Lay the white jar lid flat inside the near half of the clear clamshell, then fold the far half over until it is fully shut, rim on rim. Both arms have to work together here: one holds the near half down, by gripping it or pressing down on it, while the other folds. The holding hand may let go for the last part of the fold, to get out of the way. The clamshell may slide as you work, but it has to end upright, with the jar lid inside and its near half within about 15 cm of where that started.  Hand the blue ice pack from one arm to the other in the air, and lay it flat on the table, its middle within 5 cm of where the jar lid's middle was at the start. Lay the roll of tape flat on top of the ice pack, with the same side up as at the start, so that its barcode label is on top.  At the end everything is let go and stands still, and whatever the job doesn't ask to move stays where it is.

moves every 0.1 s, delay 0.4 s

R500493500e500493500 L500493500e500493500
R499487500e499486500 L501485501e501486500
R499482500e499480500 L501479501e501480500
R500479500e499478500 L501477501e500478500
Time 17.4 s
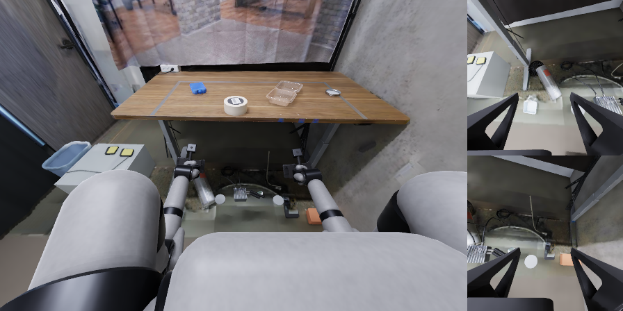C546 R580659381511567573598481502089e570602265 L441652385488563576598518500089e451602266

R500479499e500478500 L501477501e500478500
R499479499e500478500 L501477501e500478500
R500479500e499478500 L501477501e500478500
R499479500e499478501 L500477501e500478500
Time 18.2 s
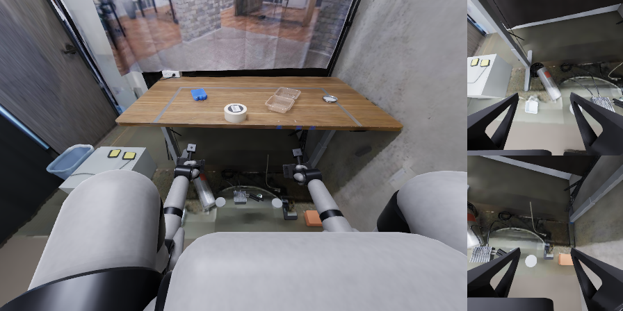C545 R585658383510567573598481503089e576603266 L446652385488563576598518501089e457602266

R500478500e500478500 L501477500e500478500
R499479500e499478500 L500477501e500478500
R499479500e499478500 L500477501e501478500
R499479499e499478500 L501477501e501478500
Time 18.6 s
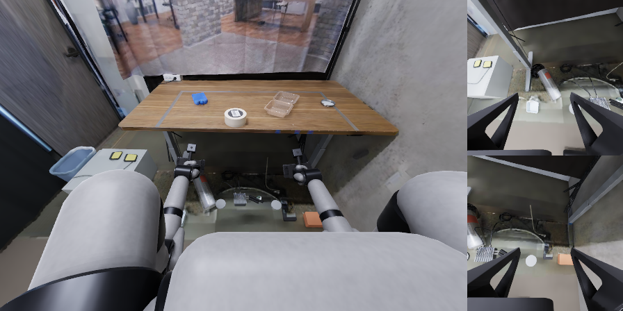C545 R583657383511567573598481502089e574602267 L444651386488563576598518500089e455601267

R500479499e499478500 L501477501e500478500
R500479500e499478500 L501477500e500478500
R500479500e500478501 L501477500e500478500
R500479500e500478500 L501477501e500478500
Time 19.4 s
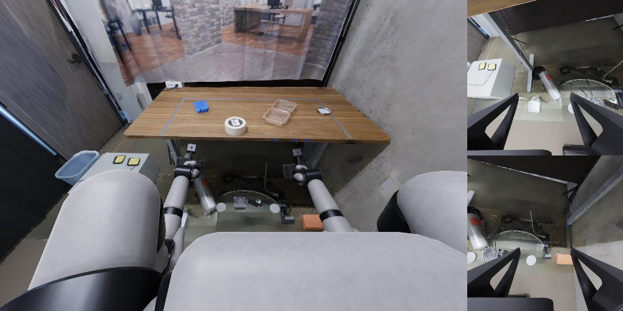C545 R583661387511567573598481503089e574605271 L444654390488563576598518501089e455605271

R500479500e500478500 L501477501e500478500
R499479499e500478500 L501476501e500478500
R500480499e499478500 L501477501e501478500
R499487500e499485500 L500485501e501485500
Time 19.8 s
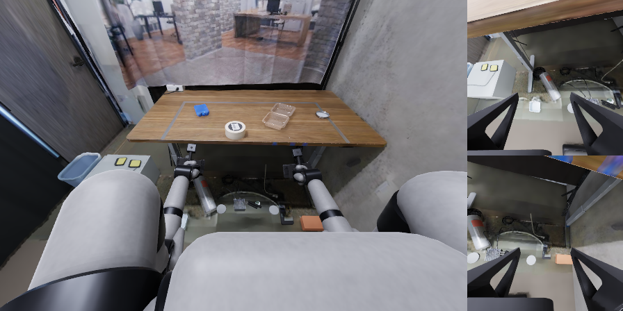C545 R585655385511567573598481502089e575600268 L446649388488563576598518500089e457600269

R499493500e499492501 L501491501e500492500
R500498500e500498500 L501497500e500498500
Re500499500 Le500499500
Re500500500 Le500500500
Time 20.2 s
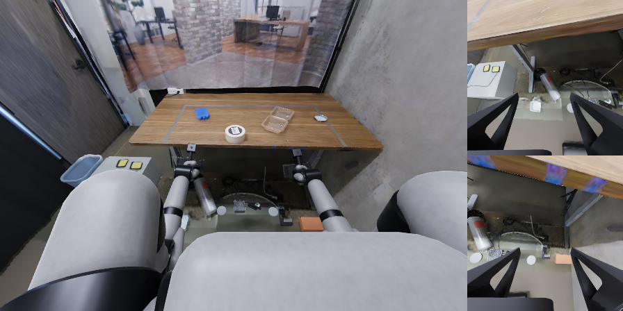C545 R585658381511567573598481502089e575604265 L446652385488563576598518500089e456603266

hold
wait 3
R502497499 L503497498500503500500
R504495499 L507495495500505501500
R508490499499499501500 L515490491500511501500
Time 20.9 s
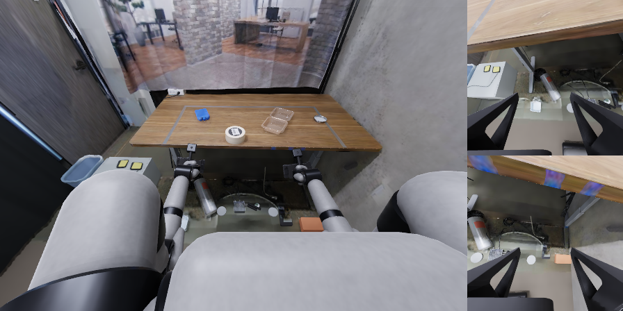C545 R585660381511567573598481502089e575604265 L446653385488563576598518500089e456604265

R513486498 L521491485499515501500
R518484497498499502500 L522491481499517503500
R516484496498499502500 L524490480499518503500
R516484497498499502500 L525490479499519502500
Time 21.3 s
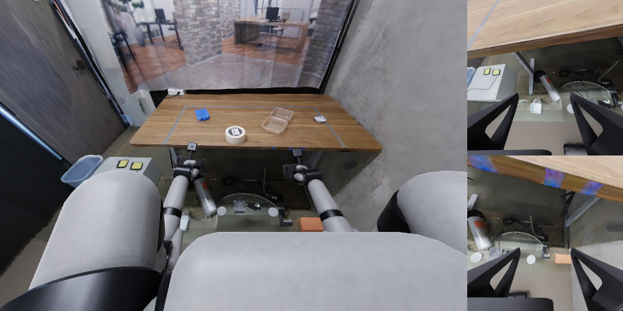C545 R585659381510568572598482503089e576604265 L449650384493562578598519493089e454603263

R516483498 L524489480499519502500
R516484496498499502500 L525489480499519502500
R516483497498499502500 L527487480499519502500
R516483497498499502500 L526487480499519502500
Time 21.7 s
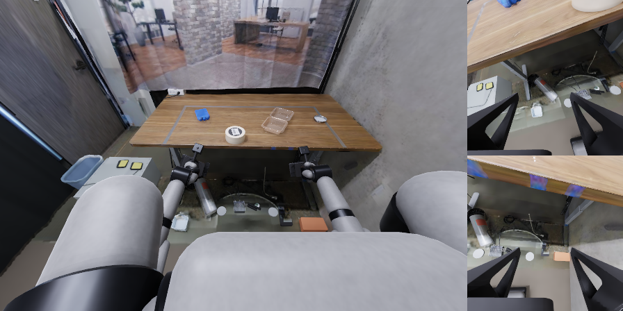C545 R592654379508570570599484504089e581603263 L458645377510562578592523470089e445602256

R516483497498498502500 L527487480499520502500
R516480499 L526488480499519502500
R516481499499499501500 L526487481500519502500
R514482498498499502500 L526486481500519502500
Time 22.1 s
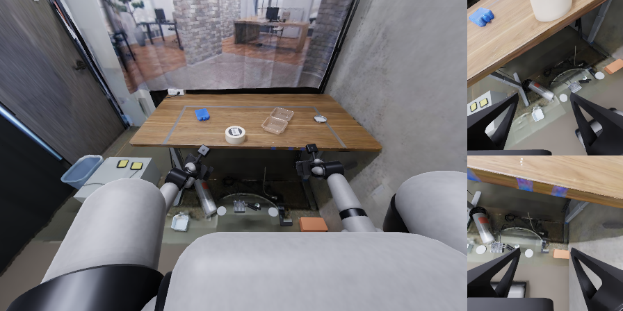C545 R599651376506574567599487506089e585601262 L468641370528564572581526447089e436597252

R515482498499498502500 L526486480500519503500
R516480499499498502500 L526485481500519503500
R516481497 L525484483500520503500
R515481498499499502500 L524484483500520503500
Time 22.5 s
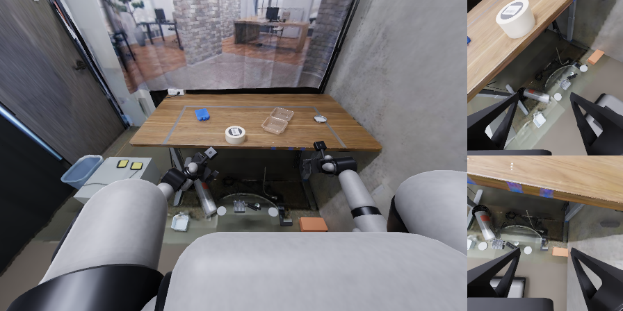C545 R605645375503576565599490508089e590598262 L479637362544565562563526427089e428591251

R515481498498499502500 L524484482501519503500
R515482498 L525484482501519503500
R516481498499499501500 L525485481500519503500e491479513
R515484497498498502500 L524484482500519503500e492479514
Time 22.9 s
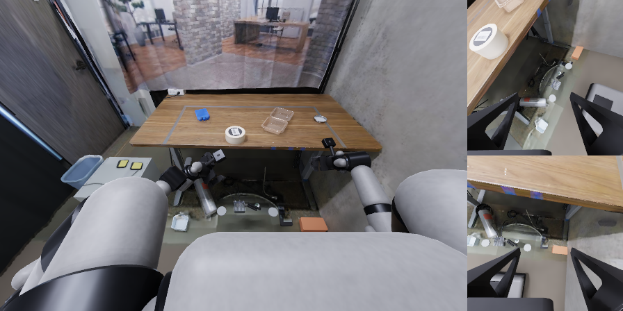C545 R612640374500577564599492509089e595595262 L489632354557567547541527413089e423585253

R516483497498498502500 L523482483501519502500
R517481498498499502500 L523483483501519502500
R518483496 L525485482500519503500
R515484497498499502500 L524484483501518503500
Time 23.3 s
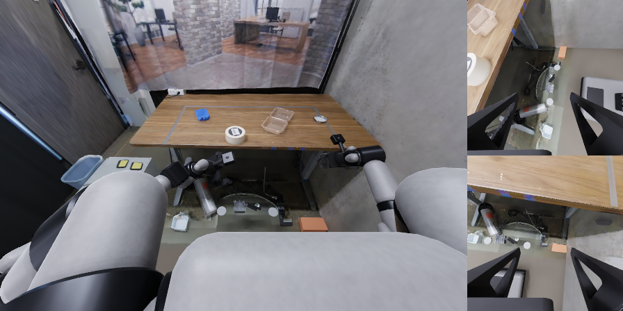C545 R617634372497579561599495511089e600591262 L499627347565569531516527405089e420579257

R513486497 L522484487502516501500e501488516
R511488498 L516488490501512501500e500487514
R508490498499500501500 L510491493500509502500
R506492498 L509493494500508502500
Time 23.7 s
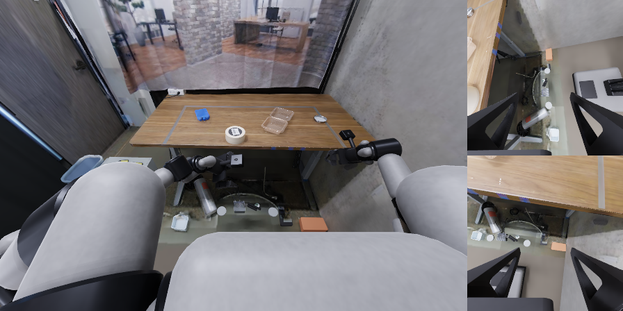C545 R624628371495580559599497513089e604586263 L508622339568572513490527404089e419574262

R506492499499499501500 L510494493500508501500
R505492499 L507495495500506501500
R504493499 L505496496500505501500
R502494500 L505498496500504500500e500491507
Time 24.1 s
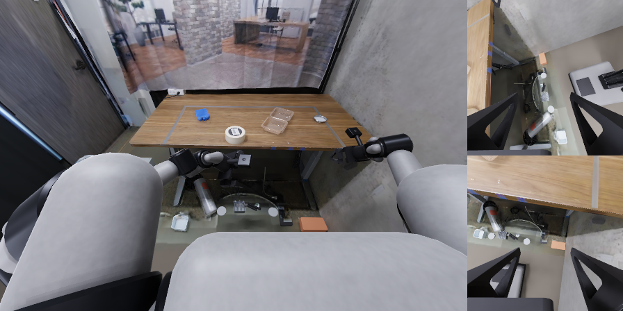C545 R627626370494581558599498513089e607583263 L514618335568573504475528407089e420572266

R503495500500500501500 L504498497500504501500e500489507
R503494500 L504495499501503501500
R504493500499500501500 L505494498501504500500
R502494500 L504497497500503500500
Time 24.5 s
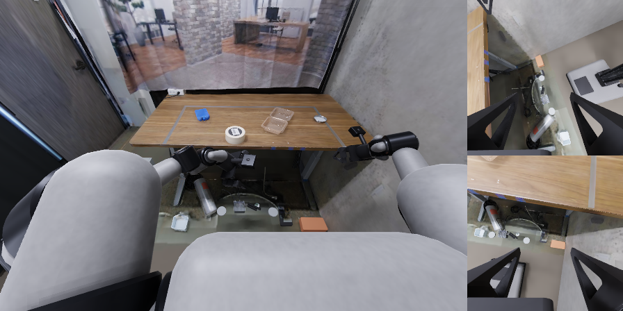C545 R629624370494582557599498514089e608582263 L517617333568573498468527409089e421571268

R501495501 L502499497
R499498500
R499498500
R498498500
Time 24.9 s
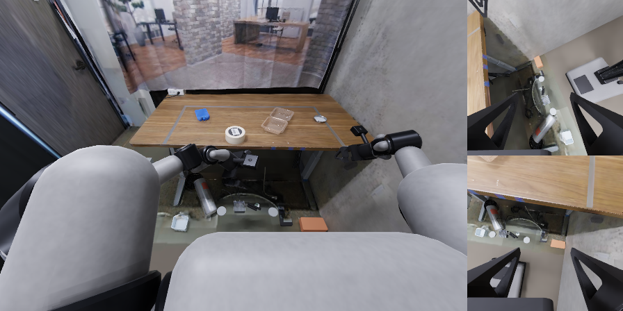C545 R631623370493582557599498514089e609581263 L518615333568574496465528411089e421569269

R498498500
R499498500
R500498500
hold
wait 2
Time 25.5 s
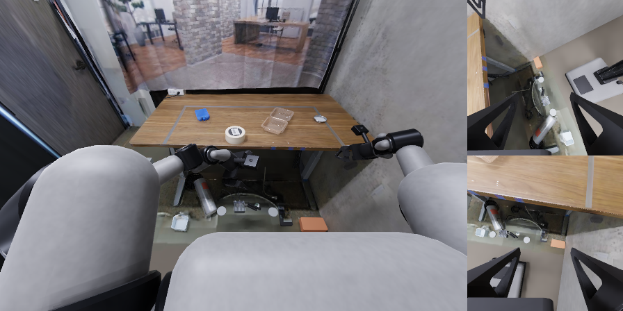C545 R630623370493582556599499514089e609580264 L519616332567574496464528411089e421569270

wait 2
B505500499
B510500499
B515499498
B518499498
B519499498
B519499497
B519499497
B519498497
B519498497
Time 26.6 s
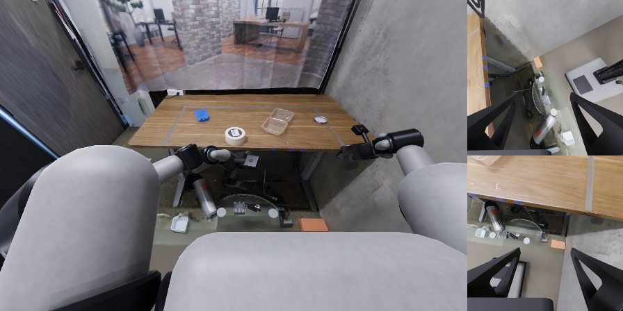C545 R631621375492582556599499515089e611579268 L520614337568574496465528411089e423568274

B519498497
B519498497
B519498497
B519498497
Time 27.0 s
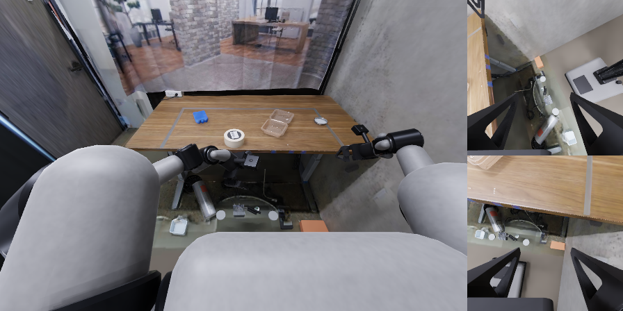C545 R630625376492582556599499514089e609583269 L519618337567574496464528411089e421572275

B519498497
B519498497
B519498497
B519499497
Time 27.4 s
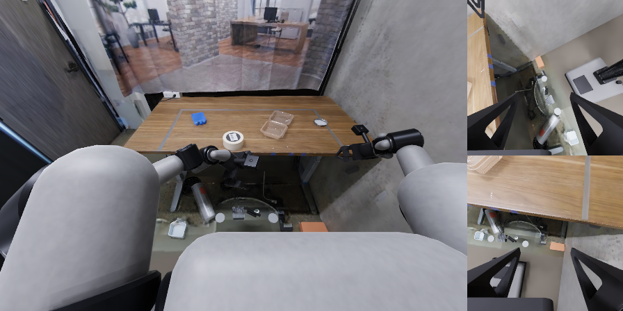C546 R630624370493582557599499513089e608582264 L518617334567574495463528411089e420571272

B520499497
B520499497
B520498497
B519498497
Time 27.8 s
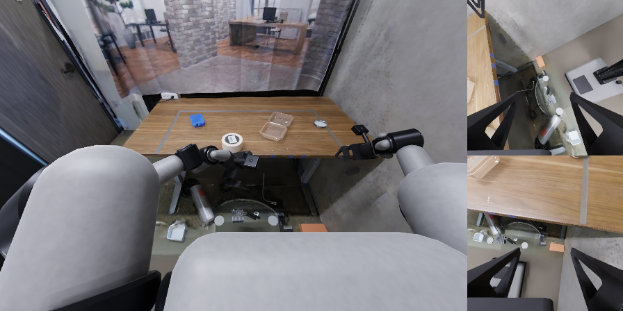C545 R627623369493582557599499512089e604581263 L514616333567574495463528412089e416570272

B519498497
B519498497
B519498497
B519498497
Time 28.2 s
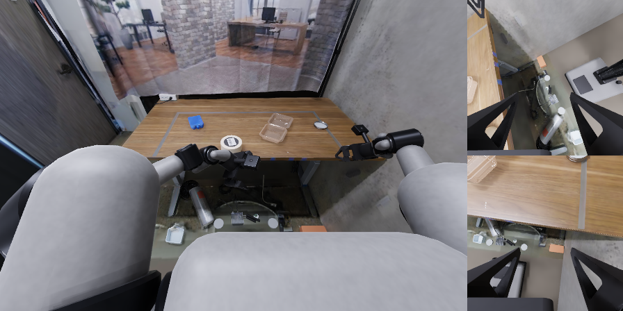C546 R630622371493582557599499514089e608580265 L517615334567574495464528411089e420569272

B519498497
B519498497
B519498497
B519498497
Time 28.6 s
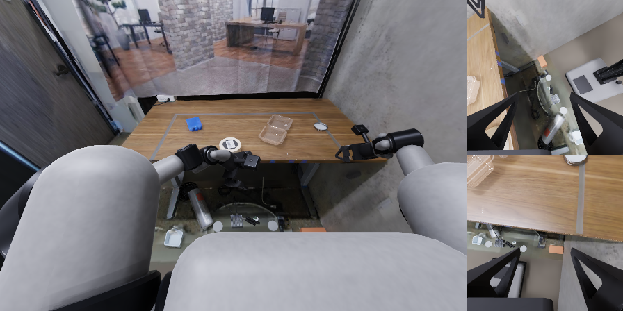C546 R628622371492582556599499514089e607580265 L516615333567574496464528411089e419569271

B519499497
B519499497
B520499497
B520498497
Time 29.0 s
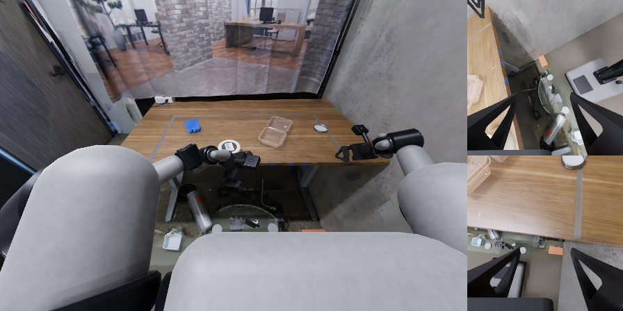C545 R631622377493582557599499513089e609580270 L519615340567574495463528411089e421569278

B520498497
B519498497
B519498497
B519498498
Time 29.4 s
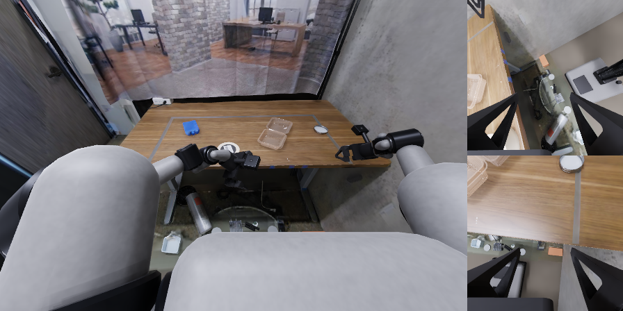C546 R626623375492582556599499514089e605581269 L514616338567574496464528411089e417570275

B519498497
B519498497
B519498497
B519499497
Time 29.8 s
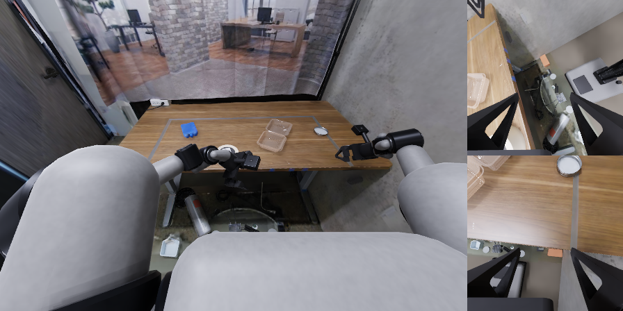C545 R630623372493582557599499513089e608581265 L518616335567574495463528411089e420570273

B519499497
B520499497
B520498497
B520498497
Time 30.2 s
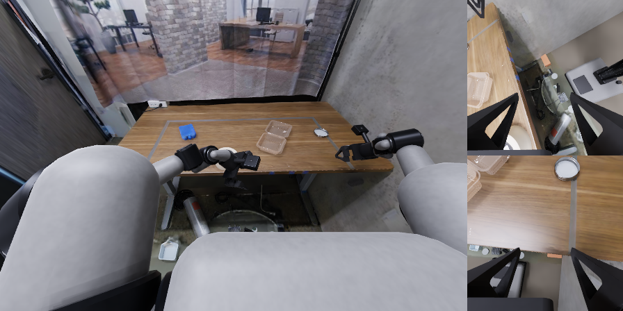C546 R631622370493582557599499513089e608579264 L519615333567574495463528411089e421569272

B519498497
B519498497
B519498497
B519498497
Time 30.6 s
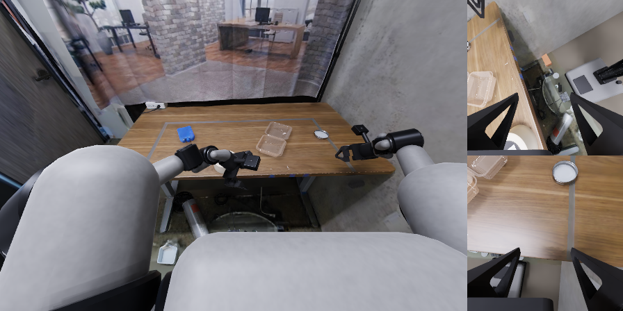C545 R630621373493582557599499513089e607579267 L518615336567574495463528411089e420568275

B519498497
B519498497
B519499498
B519499498
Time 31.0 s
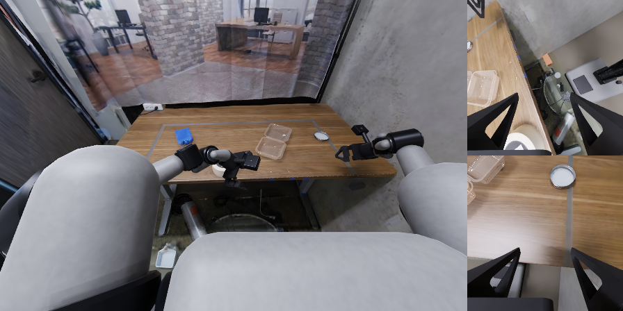C545 R629621371493582556599499514089e608579265 L517614334567574496464528411089e420568272

B519499497
B520498497
B520498497
B520498497
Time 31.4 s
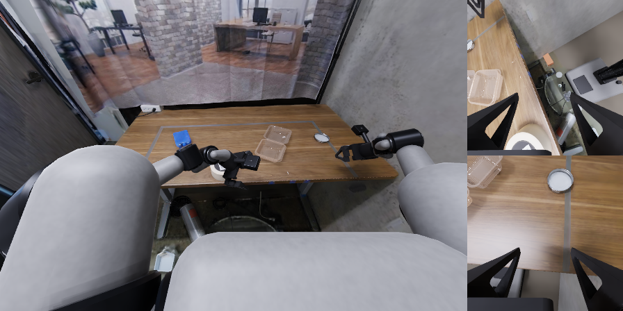C546 R630623374492582556599499515089e610581268 L519616336568574496465528411089e422570273

B519498497
B519498497
B519498497
B519498497
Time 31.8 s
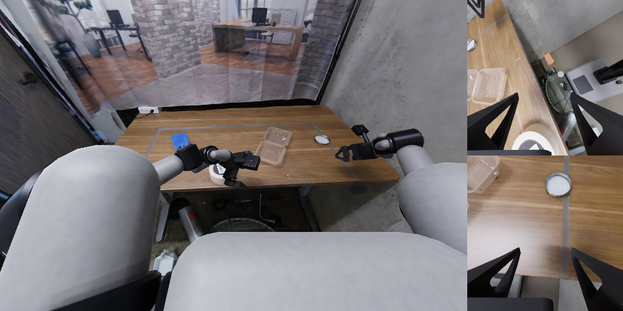C545 R629624368493582557599499513089e607582262 L517617332567574495463528411089e419571270

B519498497
B519499497
B519499497
B520499497
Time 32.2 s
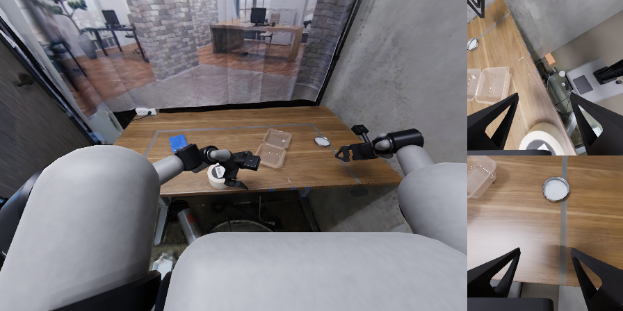C545 R631622372493582556599499514089e609580266 L519615335567574496464528411089e421569273

B520498497
B520498497
B519498497
B519498497
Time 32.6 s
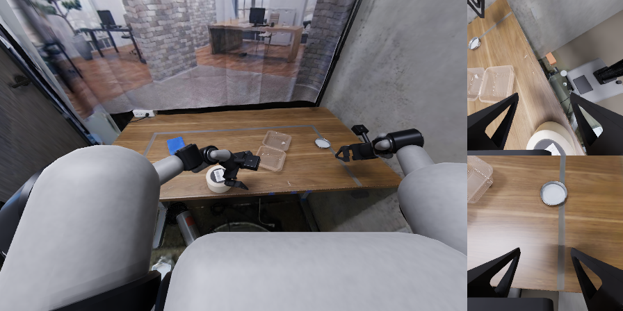C545 R630622371493582557599499514089e608580265 L518615334567574495464528411089e420569272

B519498497
B519498497
B519498497
B519499497
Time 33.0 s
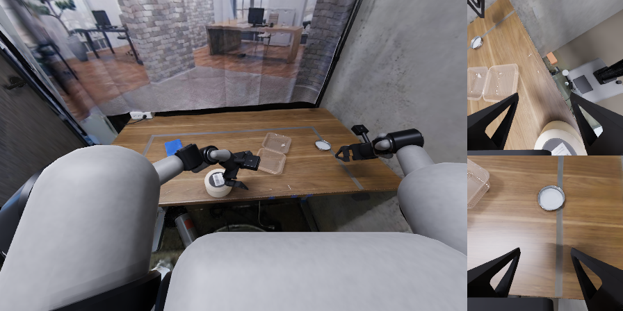C546 R630624373492582556599499515089e610582266 L519617334568574497465528410089e423571270

B519499497
B520499497
B520498498
B520498498
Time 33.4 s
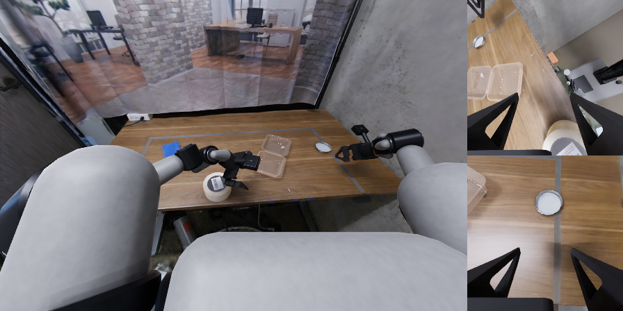C545 R624622374492582556599499514089e602580267 L512615336567574496464528411089e414569274

B519498497
B519498497
B519498497
B519498497
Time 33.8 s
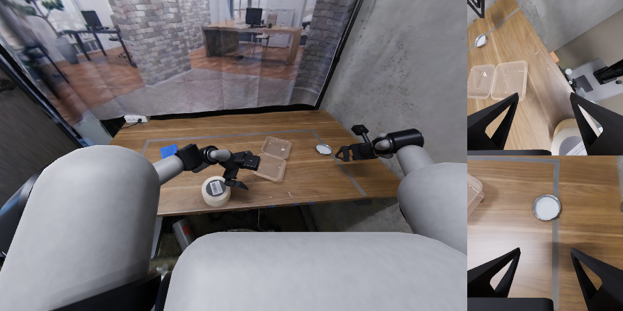C545 R632621367493582557599499513089e610579261 L520614331567574495463528411089e422568269

B519498497
B519499497
B519499497
B520499497
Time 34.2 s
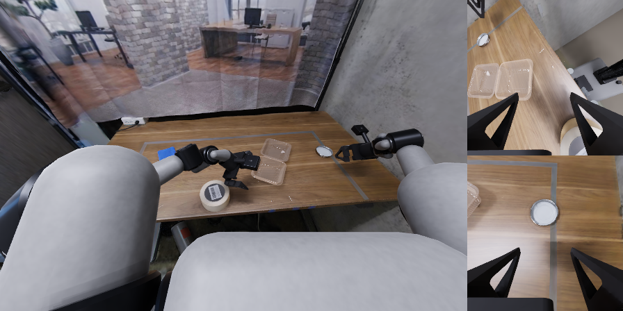C546 R631622371493582557599499514089e609580264 L519615333567574495464528411089e421569271

B520498497
B520498497
B519498497
B519498497
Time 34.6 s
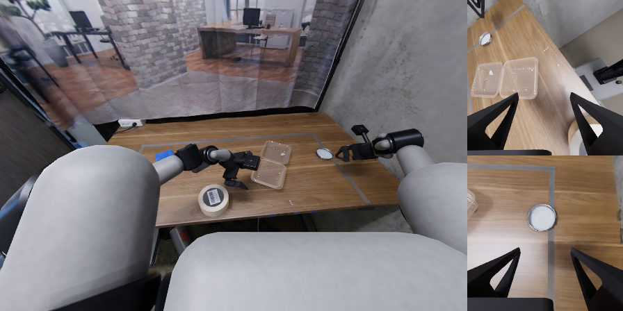C547 R630624369493582557599499513089e607581263 L517617333567574495463528411089e419570271

B514499498
B509499499
B505499500
hold
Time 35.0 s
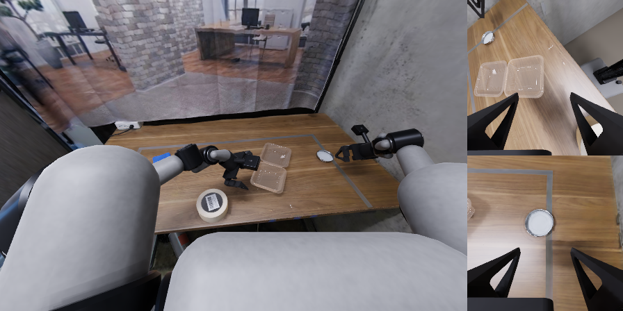C546 R632624372493582556599499514089e610581265 L519617335567574495464528411089e422571272

hold
hold
R501502505500500500460 L505503500500500500460
R502506510500500500460 L510506500500500500460
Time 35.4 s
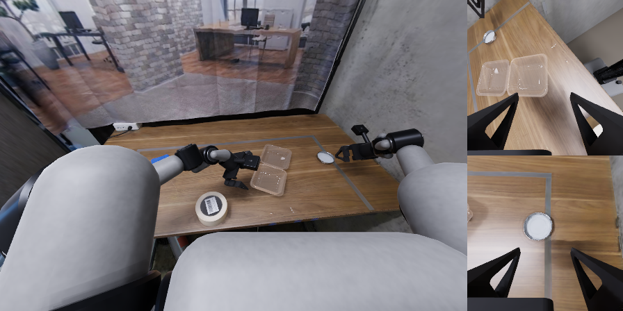C545 R628624368493582557599499514089e606581262 L516617331567574495464528411089e418571269

R503512520500500500460 L520513499500500500464
R504515525501500500476 L524516500500500500485
R503509520501500500491 L520512500
R502505517 L515508501
R501505517 L513508501
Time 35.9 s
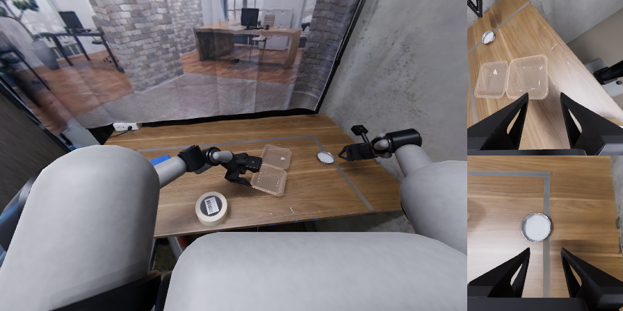C545 R629627371493583556599500513039e605580265 L519620331567574495463528411041e421573270

R500507515 L513508500
R500506512 L510505501
R500503510 L508505501
R499502508 L506504501
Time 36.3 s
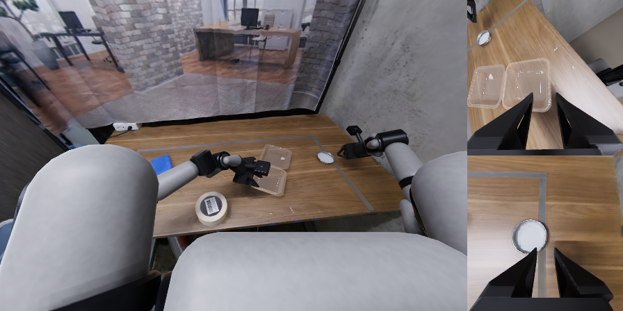C545 R631631378493582556599499513030e602577273 L526625330567574494462527411039e425578272

R499502508 L505503501
R499503507 L505502501
R499503507 L505503500
R499502508 L505502500
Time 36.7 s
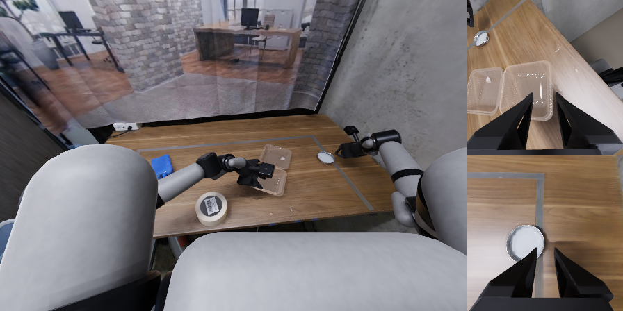C545 R632634382493582557599500512030e600575278 L529627331567574494462527411039e428580273

R498501505 L503502500
R498499503
R498499501
R498499501
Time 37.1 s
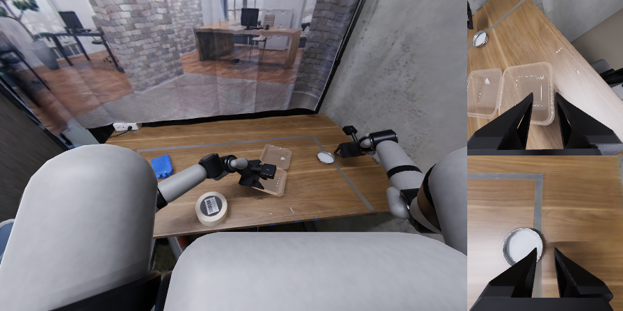C545 R632636384493582557599500512030e598574281 L530627331567574494462527411039e429581273

R498499501
hold
hold
hold
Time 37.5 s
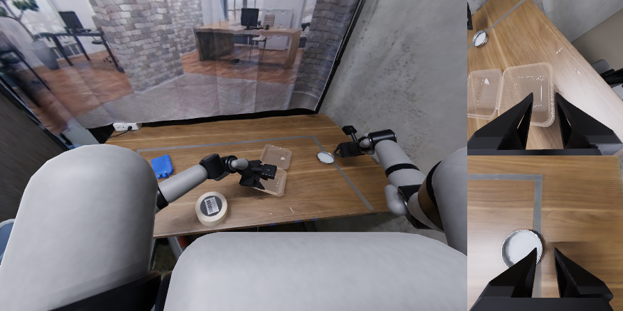C545 R632636384493582557599500512030e598573282 L530628331567574495463528411039e429581273

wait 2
R499501503
R499503505
R498502504
R499502503
R500504502
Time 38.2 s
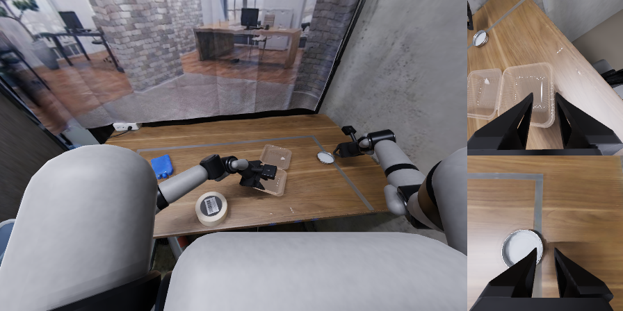C545 R632636385493582557599499513030e597573283 L531628331567574495463528411039e429581273

R500503501
R499504501
R501505501
R501504500
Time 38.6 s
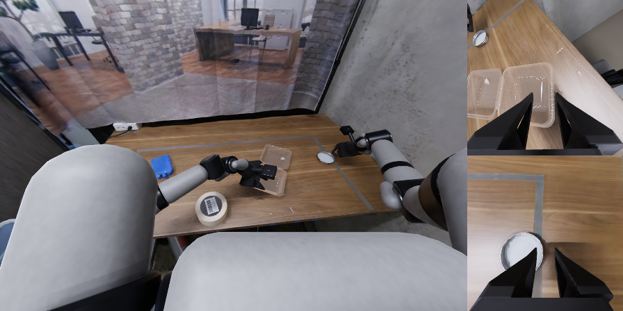C545 R632638386493582557599499513030e596572285 L531628331567574495463528411039e429581273

R500504499
R501504500
R502505499
R501505499
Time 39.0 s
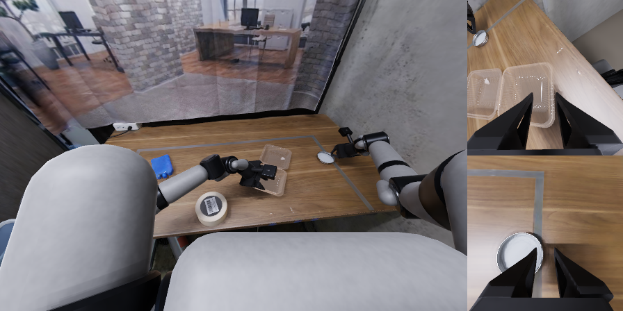C545 R631640386493582556599500513030e594571286 L531628331567574495463528411039e429581273

R502503501
R502501501
R502503500
R502506500
